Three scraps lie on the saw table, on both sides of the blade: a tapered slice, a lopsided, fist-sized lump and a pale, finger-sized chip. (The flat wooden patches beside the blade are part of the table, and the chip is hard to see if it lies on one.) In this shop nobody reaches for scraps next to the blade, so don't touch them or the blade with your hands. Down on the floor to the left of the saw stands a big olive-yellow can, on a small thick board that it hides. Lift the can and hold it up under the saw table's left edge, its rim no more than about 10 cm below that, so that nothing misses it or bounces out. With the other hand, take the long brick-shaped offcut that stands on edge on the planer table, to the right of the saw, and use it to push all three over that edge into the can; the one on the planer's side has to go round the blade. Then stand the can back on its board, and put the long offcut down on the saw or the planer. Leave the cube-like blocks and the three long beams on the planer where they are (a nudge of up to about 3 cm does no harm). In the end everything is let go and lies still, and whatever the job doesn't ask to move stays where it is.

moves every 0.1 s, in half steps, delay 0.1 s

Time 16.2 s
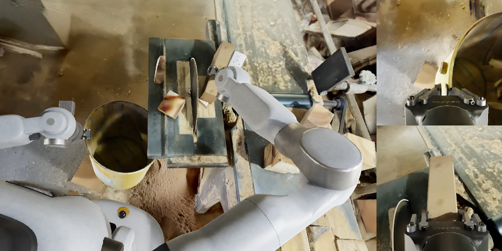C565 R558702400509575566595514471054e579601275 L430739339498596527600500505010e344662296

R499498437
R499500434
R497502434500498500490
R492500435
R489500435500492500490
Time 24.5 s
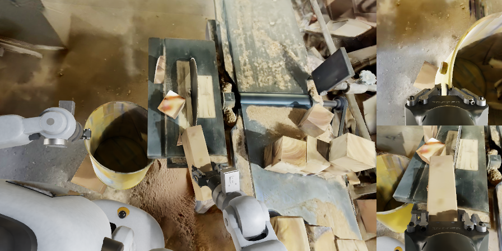C565 R536705306481575563597503526054e574617178 L430739339498596527600500505010e344662296

R435498508
R446496515e545468567
R451498518e553456583
R454500519
R454502516
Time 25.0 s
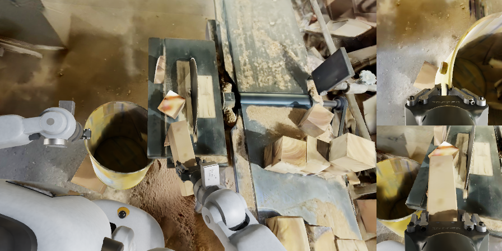C565 R524705310480575563597504526054e583610193 L430739339498596527600500505010e344662296

R455498517
R457500516
R454502513
R454502513
R447500504503504500490
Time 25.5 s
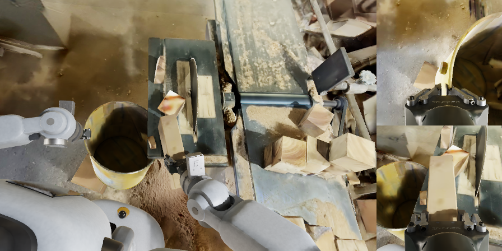C565 R515705315480575562597504526054e591598221 L430739339498596527600500505010e344662296

R448500495503510500490
R445500488498506501490
R457500491498502501490
R468496498501502502490
R473498495501504502490
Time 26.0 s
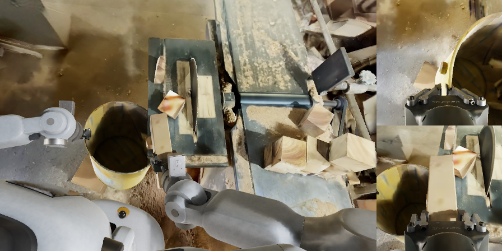C565 R506705315486575564598503518054e591598242 L430739339498596527600500505010e344662296

R473498495501504502490
R475500494
R479498496501500502490
R480498498501502502490
R480498498
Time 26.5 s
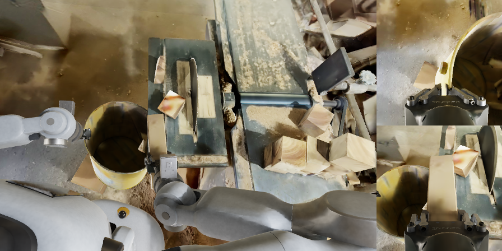C565 R502705314488575565599504514054e590601250 L430739339498596527600500505010e344662296

R479498496501502502490
R486498498e488496537
R489498499e491490527
R494498499
R496498498
